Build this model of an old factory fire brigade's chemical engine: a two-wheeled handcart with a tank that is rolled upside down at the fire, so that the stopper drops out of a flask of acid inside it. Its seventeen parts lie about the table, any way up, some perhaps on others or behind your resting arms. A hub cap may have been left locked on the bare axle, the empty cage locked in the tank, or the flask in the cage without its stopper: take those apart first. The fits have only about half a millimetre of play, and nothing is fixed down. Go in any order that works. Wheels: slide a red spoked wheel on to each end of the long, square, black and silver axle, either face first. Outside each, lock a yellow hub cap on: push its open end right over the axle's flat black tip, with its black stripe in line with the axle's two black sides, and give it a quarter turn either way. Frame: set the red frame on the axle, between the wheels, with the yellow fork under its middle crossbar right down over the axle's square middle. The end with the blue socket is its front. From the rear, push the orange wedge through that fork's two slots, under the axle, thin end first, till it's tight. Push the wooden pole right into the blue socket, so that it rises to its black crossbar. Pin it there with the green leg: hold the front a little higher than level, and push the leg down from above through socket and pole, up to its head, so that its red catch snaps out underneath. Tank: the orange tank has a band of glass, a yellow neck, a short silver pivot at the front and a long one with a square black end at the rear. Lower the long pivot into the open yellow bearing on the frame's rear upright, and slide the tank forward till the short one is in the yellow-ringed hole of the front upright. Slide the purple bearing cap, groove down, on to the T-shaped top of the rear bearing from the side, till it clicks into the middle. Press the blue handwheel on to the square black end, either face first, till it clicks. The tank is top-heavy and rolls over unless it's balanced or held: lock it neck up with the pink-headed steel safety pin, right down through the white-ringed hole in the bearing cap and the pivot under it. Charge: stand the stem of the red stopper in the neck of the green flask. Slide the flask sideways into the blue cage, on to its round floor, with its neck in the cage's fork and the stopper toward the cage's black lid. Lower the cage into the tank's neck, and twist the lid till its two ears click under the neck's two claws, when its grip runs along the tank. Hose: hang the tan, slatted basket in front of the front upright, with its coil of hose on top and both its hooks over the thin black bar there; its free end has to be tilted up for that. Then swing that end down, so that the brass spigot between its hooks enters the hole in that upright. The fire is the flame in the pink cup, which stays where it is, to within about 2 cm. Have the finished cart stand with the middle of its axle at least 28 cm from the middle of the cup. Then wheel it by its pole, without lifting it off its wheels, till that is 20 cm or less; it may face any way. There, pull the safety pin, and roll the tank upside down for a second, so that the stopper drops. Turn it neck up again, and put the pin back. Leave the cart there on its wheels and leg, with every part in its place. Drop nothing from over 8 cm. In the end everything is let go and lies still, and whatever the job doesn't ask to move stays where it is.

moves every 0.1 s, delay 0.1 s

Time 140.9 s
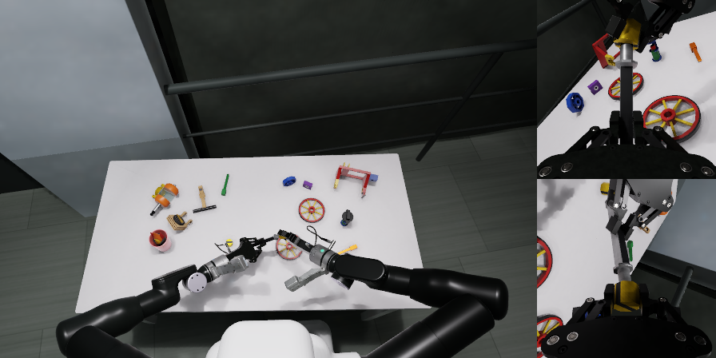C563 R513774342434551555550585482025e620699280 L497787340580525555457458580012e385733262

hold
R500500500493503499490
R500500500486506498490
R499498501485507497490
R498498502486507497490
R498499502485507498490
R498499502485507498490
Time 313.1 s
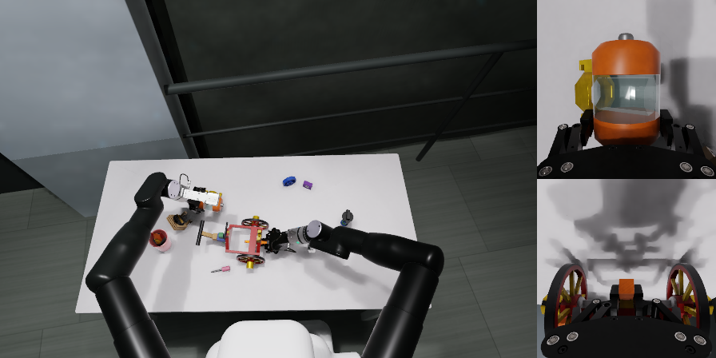C563 R496808344429570507510500599014e596714303 L439806385532592521518472594061e407715295

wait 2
L500503500499501501490
L500506500
L499509499498500501490
L498509498
L499509498
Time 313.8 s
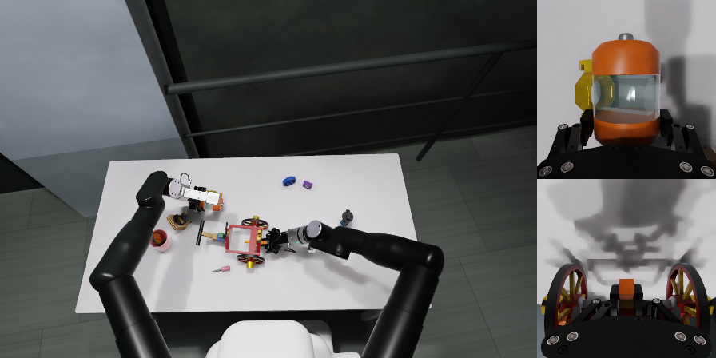C563 R496808344429570507510500599014e596714303 L439808386531593520519473595061e409716296

L500510497
L500508498
L500505498
L500503498
L500503498
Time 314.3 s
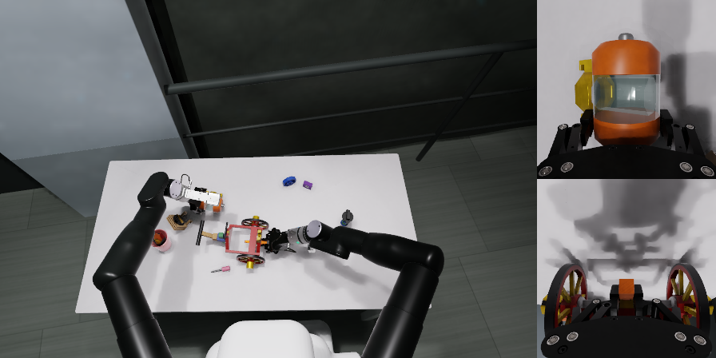C563 R496808344429570507510500599014e596714303 L439810385531593520519474595061e409717296

L499503498
L499503498
L499502499
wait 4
L500500500499500500514
L500500500499500501507
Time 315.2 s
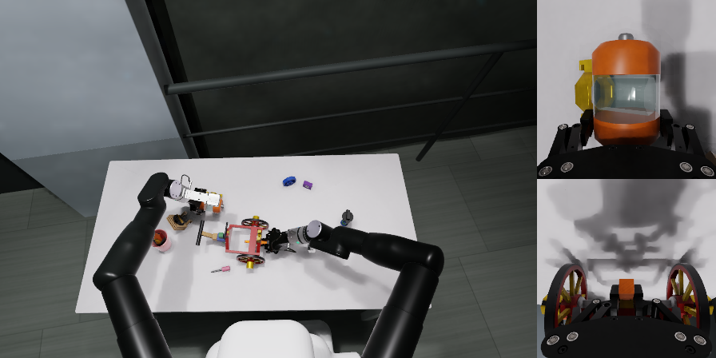C563 R496808344429570507510500599014e596714303 L439810385531593519519474595061e410717296

L501500500500500500505
hold
hold
hold
hold
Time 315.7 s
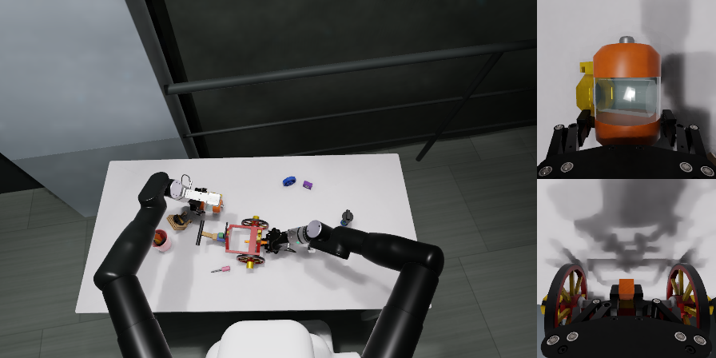C563 R496808344429570507510500599014e596714303 L439810385531593519518474595066e409716296

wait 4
L498495499
L497490498
L494480497
L492474495
L493479495500500504500
L497486495500499508500
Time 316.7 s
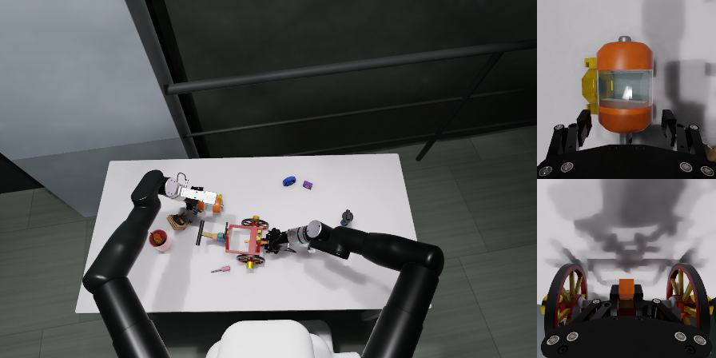C563 R496808344429570507510500599014e596714303 L436802383529594519518475595066e406712295

L503494494500498513500
L504499494500497516500
L508498495502497517500
L508495497504497517500
L508490498506497516500
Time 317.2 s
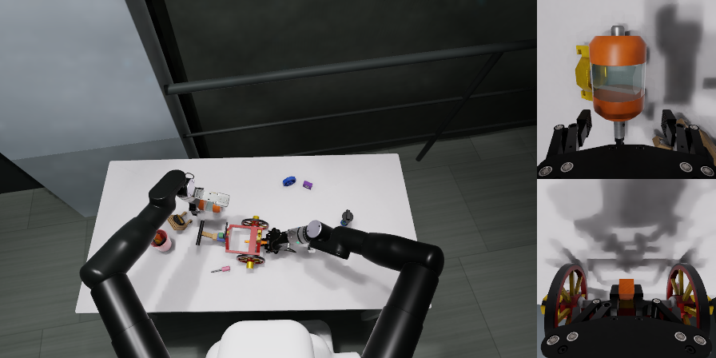C563 R496808344429570507510500599014e596714303 L437800381500598522518479596066e408706296

L509487499507497515500
L508493500507498512500
L506500502506499509500e509503505
L502507501503499505500e505507503
L503510499
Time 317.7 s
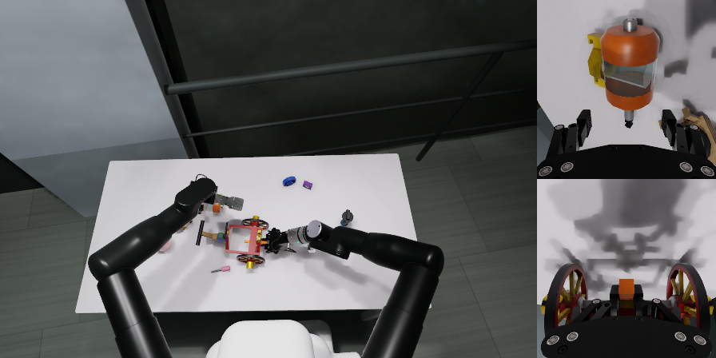C563 R496808344429570507510500599014e596714303 L439797382481593531518472594066e412703298

L501509500
L500507500
L501505500
L501503500
hold
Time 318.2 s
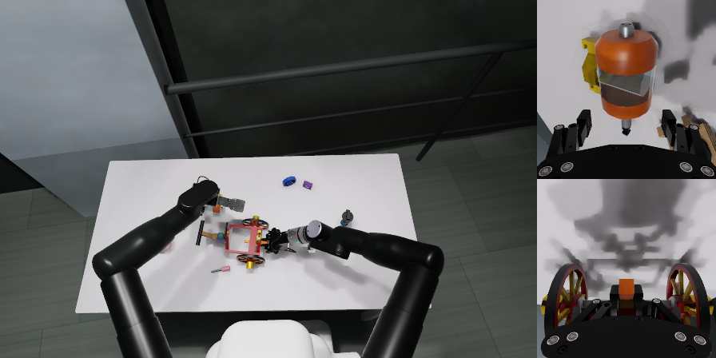C563 R496808344429570507510500599014e596714303 L439800382480593531518472595066e414705299

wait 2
L500505500
L499509502500500501500
L497515504
L497518505
L495517504
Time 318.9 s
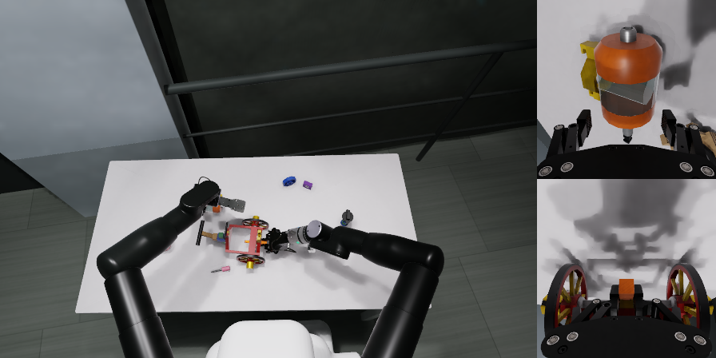C563 R496808344429570507510500599014e596714303 L439805384480593531518472594066e415708300

L496514503
L496511502
L497509502
L497508502
L498505501
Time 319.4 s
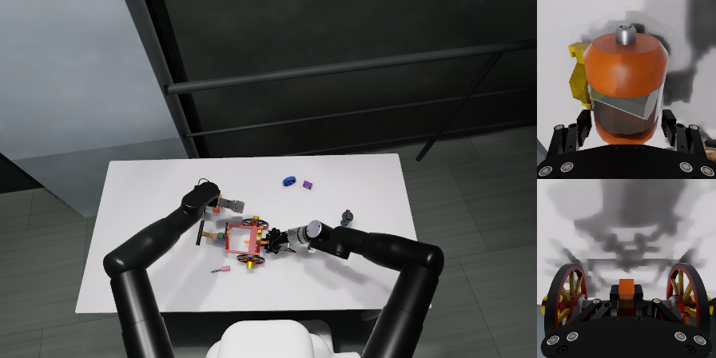C563 R496808344429570507510500599014e596714303 L438810385480593531518472594066e417711301

L498505501
L498506502
L497507502
L498504501500500500477
L499501500500500500477
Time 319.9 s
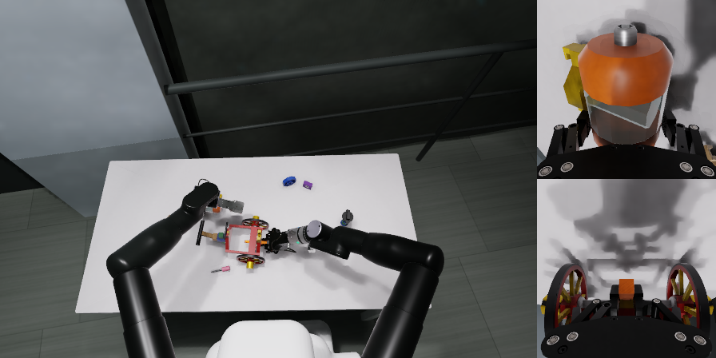C563 R496808344429570507510500599014e596714303 L437812386480593531518472594061e418713301

L499500500499500500484
L499500500499500500484
L499500500500500500484
hold
hold
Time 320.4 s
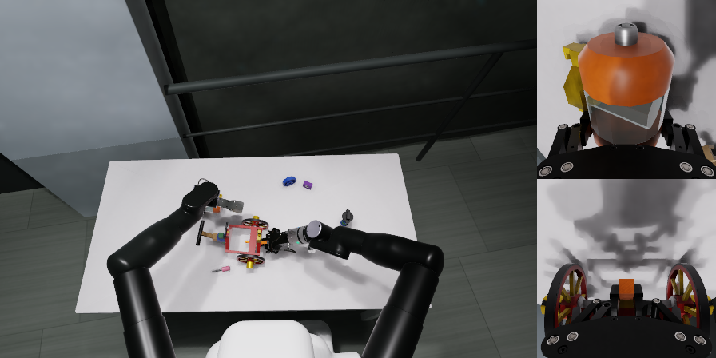C563 R496808344429570507510500599014e596714303 L437812386480593531518473595061e418713301

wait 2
L500494500
L500489500
L501477502501502501490
L501467505502503501490
L504465509502508502490
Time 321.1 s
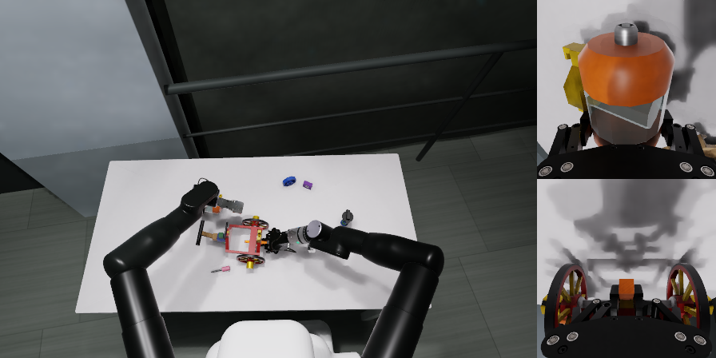C563 R496808344429570507510500599014e596714303 L437806385480593530520474594061e417709301

L507468512502513503490
L509473511502516505490
L510476510502518505490
L511478508501519505490
L511478507502518505490
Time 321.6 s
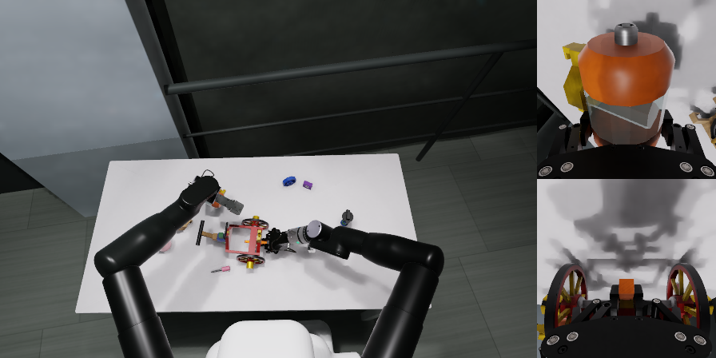C563 R496808344429570507510500599014e596714303 L442795389483592536549476584061e415701300

L511478507502518505490
L511479505502518505490e494492496
L510479505502518505490e492493495
L512481503502518504490
L513481503502518504490
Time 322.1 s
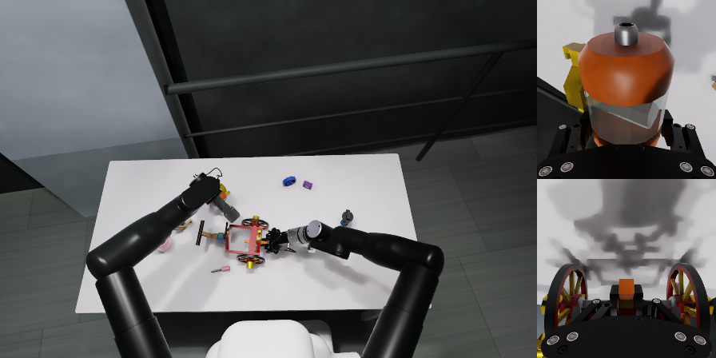C563 R496808344429570507510500599014e596714303 L447787390488589543576480562061e413696298

L512481502502518504490
L511482502502518505490
L511482501502518505490
L511483500502519505490e492496495
L511484499502519505490e491498495
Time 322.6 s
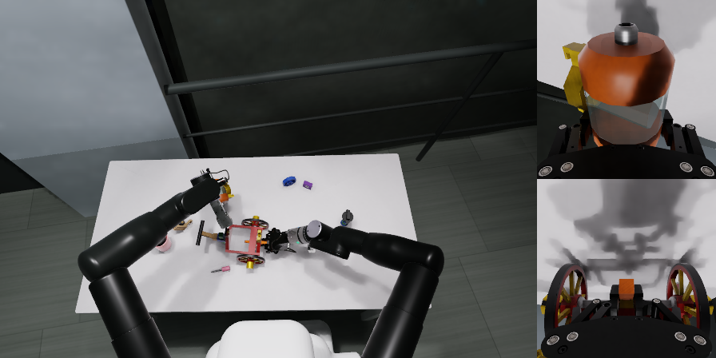C563 R496808344429570507510500599014e596714303 L453780389495588547594488532061e412691296

L513486497501518503490
L514486496501518504490
L511485497502517504490
L511486496502518504490
L511487494501518505490
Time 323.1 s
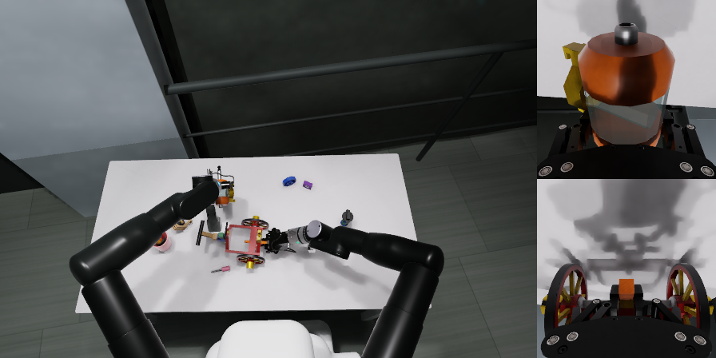C563 R496808344429570507510500599014e596714303 L459775387504588548600496499061e409689294

L511488493501518505490e494499496
L512489493502518505490e493501496
L514490491501518503490
L514491489501518504490
L512489491502518504490
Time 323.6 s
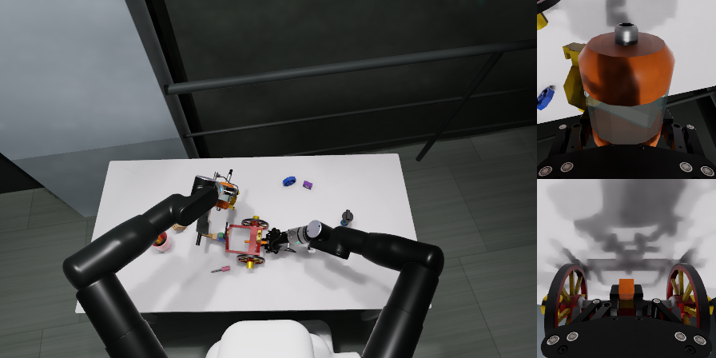C563 R496808344429570507510500599014e596714303 L465771382512588546594505466061e407687292

L512491489501518504490
L511492488501518505490
L512493488502518505490
L512493487502518505490e497497497
L512494485501518505490e497498497
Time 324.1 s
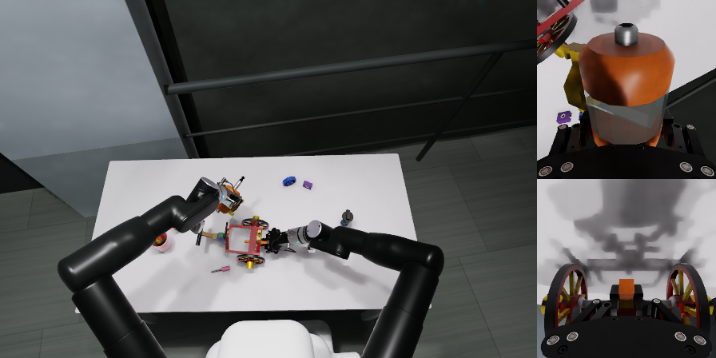C563 R496808344429570507510500599014e596714303 L470770375518589542576514437061e407684290

L513494484501518504490
L514495483501518504490
L513495484501518504490
L513496483501519504490
L512497482502519505490
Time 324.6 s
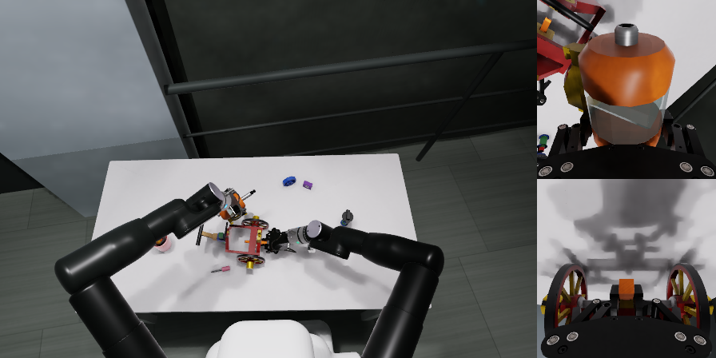C563 R496808344429570507510500599014e596714303 L477769366524590535550519415061e407681289

L512498481502518505490e500496498
L513499480501518505490e500498499
L514499478501519504490
L514500477501519504490
L513501476501518505490
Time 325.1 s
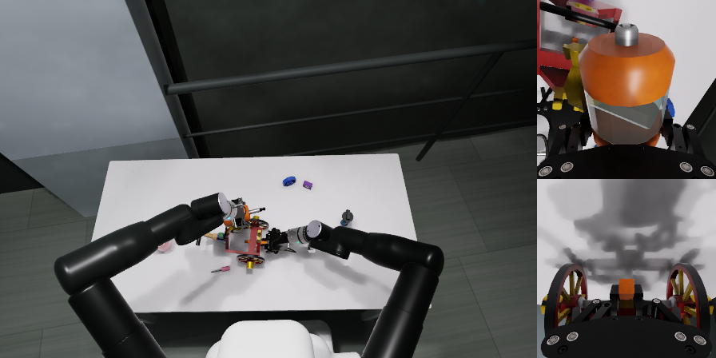C563 R496808344429570507510500599014e596714303 L483770355527592528517524404061e408679289

L512502477501517505490
L508501485501511503490e499502501
L505504491501507502490e496508502
L506507491500506501490
L506509489500506501490
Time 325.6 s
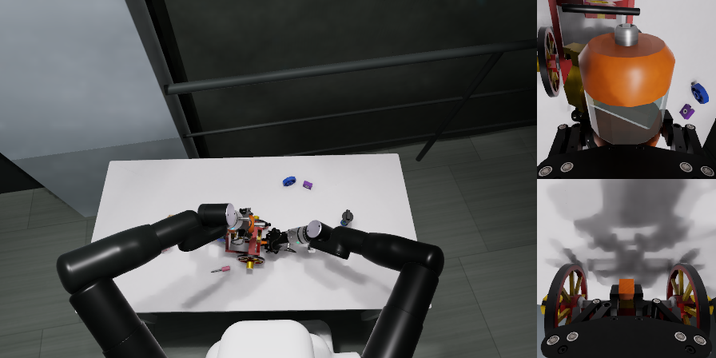C563 R496808344429570507510500599014e596714303 L486773347526594523497525403061e409678289

L505507492500505501490
L503505494500504500490
L502504497
L501506499
L501507500e497510503
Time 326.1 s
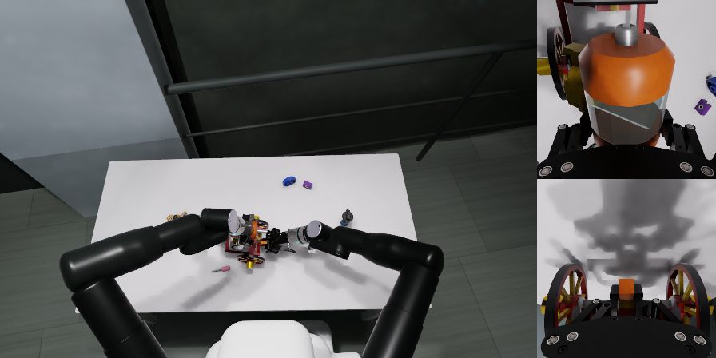C563 R496808344429570507510500599014e596714303 L487776345527594522491525404061e409680290

L501507500e497511503
L502504499
L502501500
L502499501
L502498502
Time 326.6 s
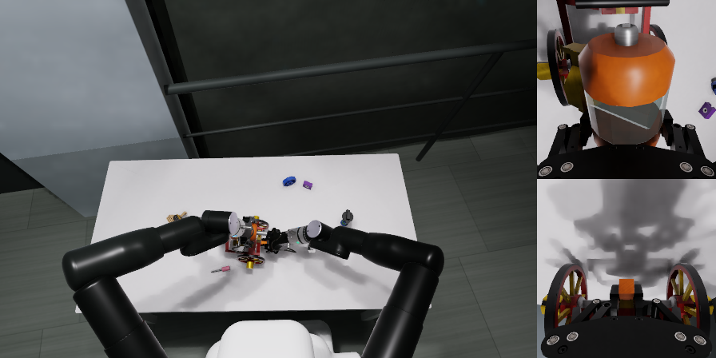C563 R496808344429570507510500599014e596714303 L487779344527594522491525404061e409682291

L501498502
L501498501
L501498501
L501498501
L501498501
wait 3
L499501501500501501490
L498502502
L498503501
L499504500
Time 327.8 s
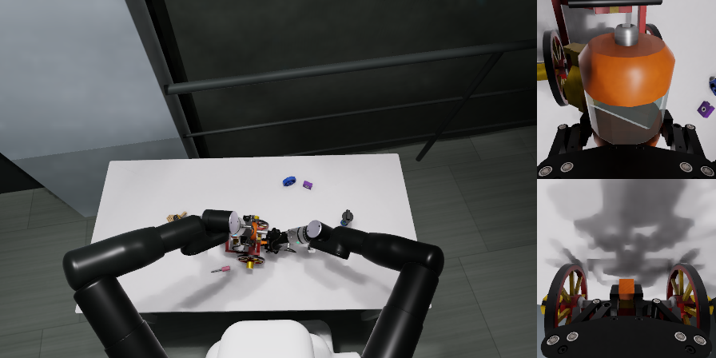C563 R496808344429570507510500599014e596714303 L487778345526594522490526404061e409682291

L500505499
L500506499
L500507499
L500508499e498509503
L499509499e498510503
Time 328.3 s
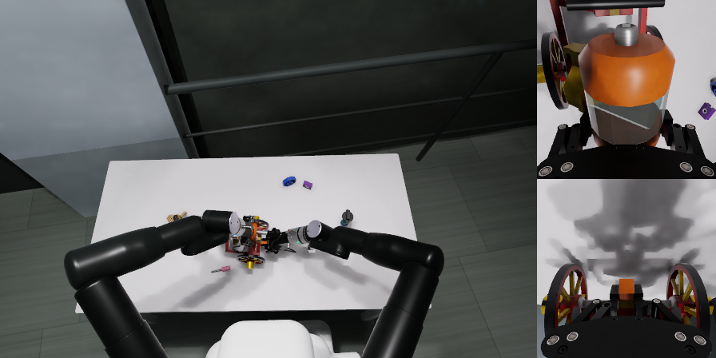C563 R496808344429570507510500599014e596714303 L487780346526594523490526404061e409683292

L500509498
L500507499
L500507499
L500509499
L500509499
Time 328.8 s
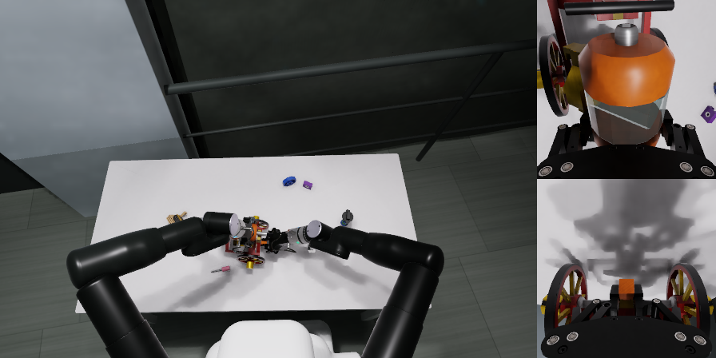C563 R496808344429570507510500599014e596714303 L487783345526594522490526404061e409686292

L500509499
L500509499
L500509498
L500509499
L500509499
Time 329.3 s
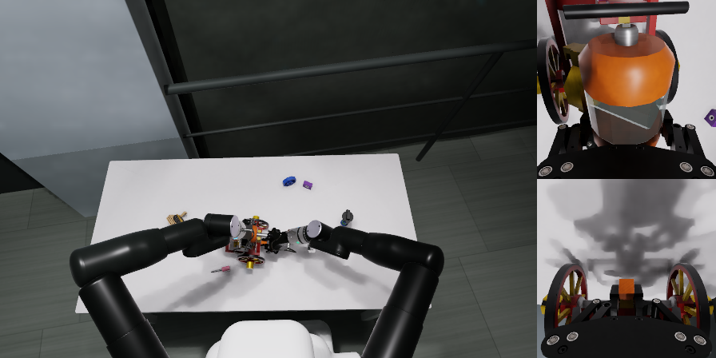C563 R496808344429570507510500599014e596714303 L487787345526594522490525404061e409688293

L500508499
L500508499
L500509499
L499507500
L499504499
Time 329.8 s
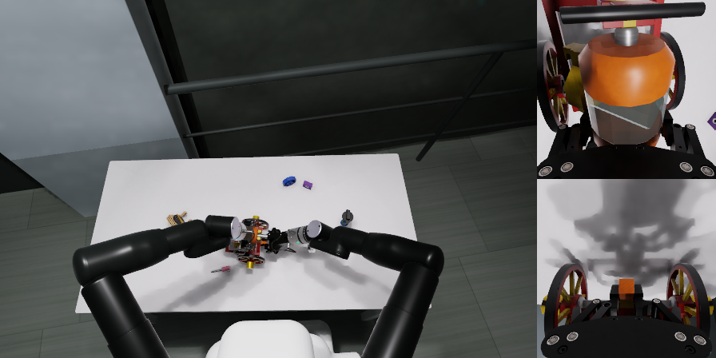C563 R496808344429570507510500599014e596714303 L487790345526594522490525404061e409689294

L500502499
hold
hold
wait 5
L498499501499500501490
L497498501
